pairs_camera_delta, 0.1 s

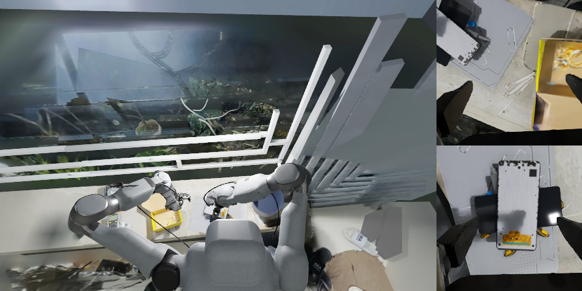R -12 373 1374, -14 44 89, 28 -84 46, 90. L -207 346 1333, 22 55 80, -88 46 -7, 100. Camera 1470, 1 -56 -83

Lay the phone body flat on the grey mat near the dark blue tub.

R: position x=-4 y=-4 z=+4 rotation rx=+0.5 ry=+1.6 rz=+1.9 grip=-1 | L: position x=+0 y=+0 z=+0
